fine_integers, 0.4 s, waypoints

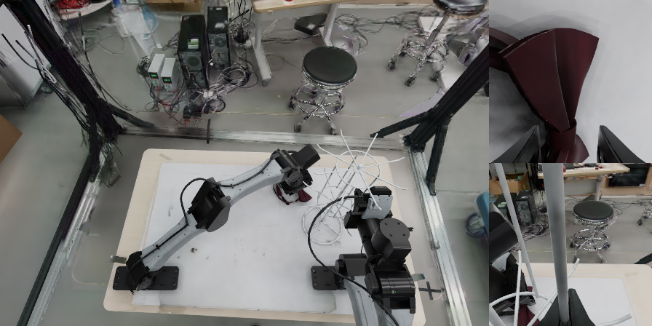R 180 -308 261, 97 1 -25, 1 -100 0, 2. L 308 -201 30, 11 -35 -93, 34 -87 37, 40. Camera -121 -15 962, 49 1 -87, 0 -100 -2
17999,-30806,26084,-24805,-26,-19156,247,30782,-20111,2954,27189,5107,661,3959

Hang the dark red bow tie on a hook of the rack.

17994,-30822,26095,-24799,-5,-19161,0,30922,-19650,2066,27355,4887,615,3829
